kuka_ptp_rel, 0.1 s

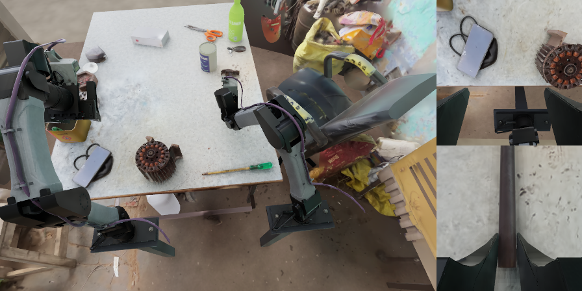R joints 29 129 75 24 34 15, 523 -116 29, 90 -14 -41, -13 -99 5, 20. L joints 10 84 111 -86 4 11, 275 351 322, 51 1 -86, -2 -100 -3, 87. Camera -158 -12 861, 48 -3 -87, -9 -100 -2

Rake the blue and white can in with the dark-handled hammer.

R: PTP_REL {A1 -0.04, A2 0.03, A3 -0.03, A4 0.01, A5 -0.08, A6 0.00}
R: GRIP(0.0)
